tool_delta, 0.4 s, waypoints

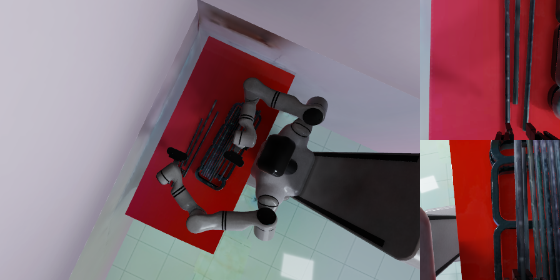R 159 1196 23, 10 99 -7, -85 12 51, 11. L -171 1216 -103, 0 100 -1, 91 0 -40, 26. Camera 1326, 0 100 4, 100 0 0

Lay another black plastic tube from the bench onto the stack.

R505495510500500498489 L501500500500500500501
